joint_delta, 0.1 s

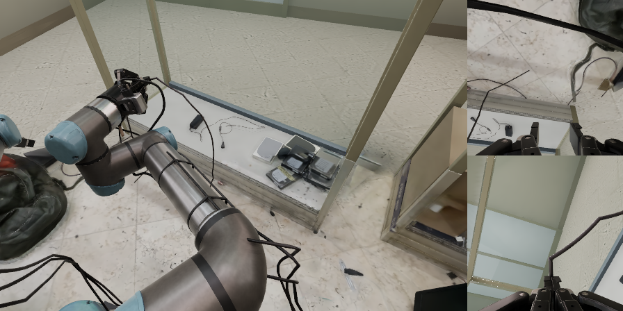R joints 145 -49 60 -178 -140 263, 551 370 674, 99 6 -14, -12 -30 -95, 4. L joints 140 -91 106 -130 -117 45, 350 720 512, 59 -1 -81, 0 100 0, 40. Camera 18 -74 1088, 63 21 -75, 32 -95 0

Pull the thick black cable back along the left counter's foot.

R500500500500500500496 L500500500500500500499
